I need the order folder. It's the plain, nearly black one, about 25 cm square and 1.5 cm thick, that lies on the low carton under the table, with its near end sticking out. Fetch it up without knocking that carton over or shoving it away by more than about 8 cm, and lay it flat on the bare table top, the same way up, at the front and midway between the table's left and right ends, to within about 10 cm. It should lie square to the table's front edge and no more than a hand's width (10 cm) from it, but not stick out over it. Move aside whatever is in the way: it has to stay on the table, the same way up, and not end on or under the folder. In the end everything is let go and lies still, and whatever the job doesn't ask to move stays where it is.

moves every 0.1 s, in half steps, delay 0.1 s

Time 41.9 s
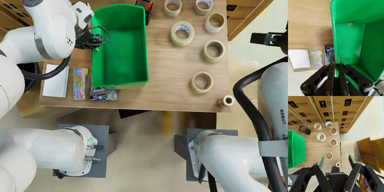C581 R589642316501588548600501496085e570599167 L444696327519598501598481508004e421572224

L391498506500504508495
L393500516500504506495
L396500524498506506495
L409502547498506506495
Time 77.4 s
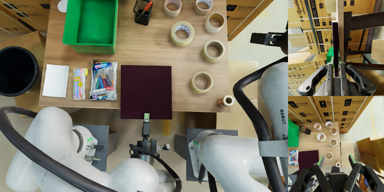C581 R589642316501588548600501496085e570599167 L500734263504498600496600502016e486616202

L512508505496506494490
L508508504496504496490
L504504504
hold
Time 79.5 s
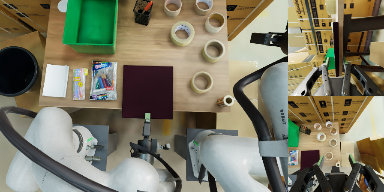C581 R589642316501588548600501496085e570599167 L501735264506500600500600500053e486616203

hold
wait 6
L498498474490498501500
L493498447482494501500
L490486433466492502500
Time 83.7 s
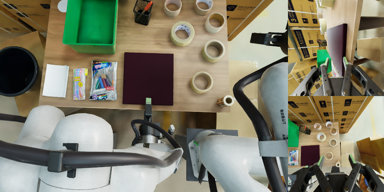C581 R589642316501588548600501496085e570599167 L501729278502537593499593463054e469588225

L501494456500500500530
L499492452500498500521
L497496450500498500513
L495496454
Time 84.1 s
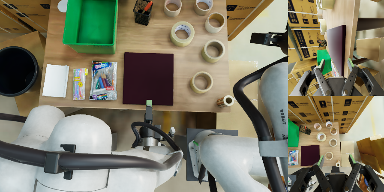C581 R589642316501588548600501496085e570599167 L502728274502538592499592462083e468588224

L494496462
L496494466
L496492468
L498490468
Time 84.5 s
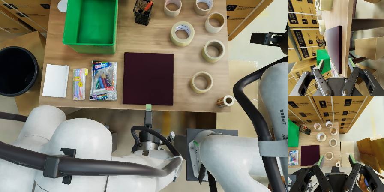C581 R589642316501588548600501496085e570599167 L501728270502539592498592461085e467587222

L500488474
L499488480
L499488484
L499490486506498500500
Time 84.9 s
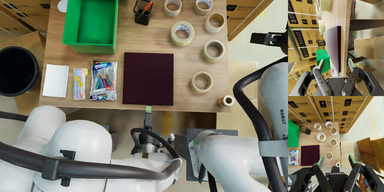C581 R589642316501588548600501496085e570599167 L501728268502540592498592460085e467587222

L499490486506498500500
L499490486506498500500
L501492488
L503496490
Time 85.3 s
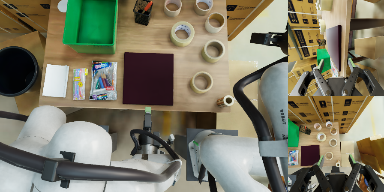C581 R589642316501588548600501496085e570599167 L501727267502538592499592462085e467587221

L504500496
hold
L502504502
L500504504
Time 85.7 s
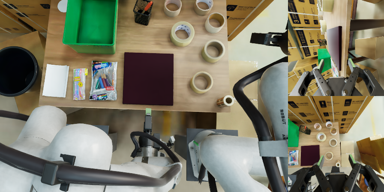C581 R589642316501588548600501496085e570599167 L501726266502537593499593463085e467587220

L500504504
L498506504
L498506504
L498506504
L500504504
L500504502
hold
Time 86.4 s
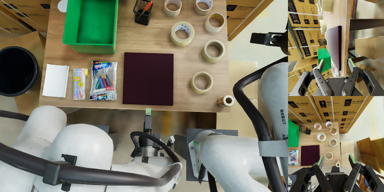C581 R589642316501588548600501496085e570599167 L501727266502537593498593463085e467588220

hold
hold
hold
hold
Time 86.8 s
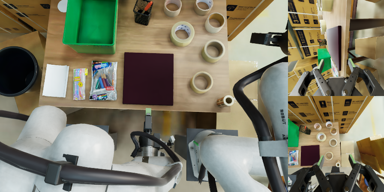C581 R589642316501588548600501496085e570599167 L501727267502537593498593463085e467588220

hold
hold
hold
hold
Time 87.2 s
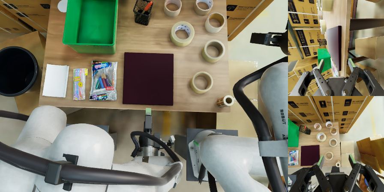C581 R589642316501588548600501496085e570599167 L501727267501537593498593463085e467588220

hold
hold
hold
hold
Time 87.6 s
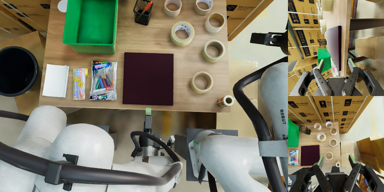C581 R589642316501588548600501496085e570599167 L501727267501537593498593463085e467588220

hold
hold
hold
hold
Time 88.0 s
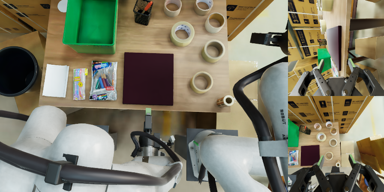C581 R589642316501588548600501496085e570599167 L501727267501537593498593463085e467588220

done
